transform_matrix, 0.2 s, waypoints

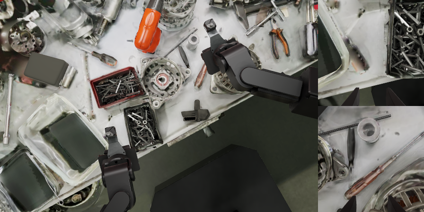R 574 -169 164, 32 4 -95, -3 -100 -5, 30. L 455 203 161, 31 -7 -95, -27 -96 -1, 25. Camera 455 74 1212, 6 -3 -100, -48 -88 0
right matrix: 0.948 -0.026 0.318 0.574 -0.041 -0.998 0.041 -0.169 0.316 -0.052 -0.947 0.164; gripper: 0.030
left matrix: 0.913 -0.267 0.309 0.455 -0.257 -0.964 -0.074 0.203 0.318 -0.012 -0.948 0.161; gripper: 0.025

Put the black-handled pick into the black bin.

right matrix: 0.942 -0.036 0.333 0.600 -0.055 -0.997 0.048 -0.143 0.330 -0.063 -0.942 0.124; gripper: 0.031
left matrix: 0.911 -0.251 0.326 0.440 -0.237 -0.968 -0.082 0.240 0.337 -0.003 -0.942 0.161; gripper: 0.026
